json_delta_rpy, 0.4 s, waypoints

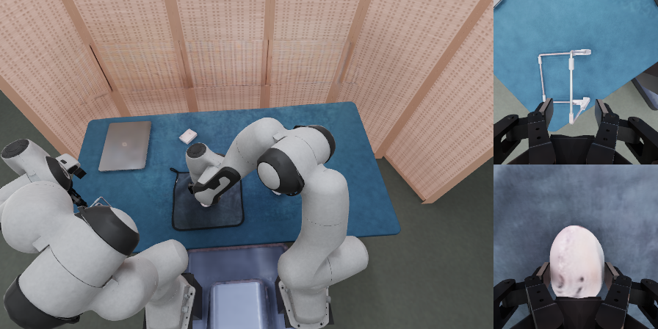R 379 112 43, -3 1 -100, -5 -100 -1, 61. L 286 545 241, 0 0 -100, -62 -78 0, 51. Camera -183 -26 1176, 53 -3 -85, -6 -100 0

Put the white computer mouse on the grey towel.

{"right": {"position": {"x": 6.8, "y": 5.4, "z": -18.2}, "rotation": {"roll": -0.3, "pitch": -1.3, "yaw": -0.8}, "grip": 0.25}, "left": {"position": {"x": 0.0, "y": -0.2, "z": 0.2}}}
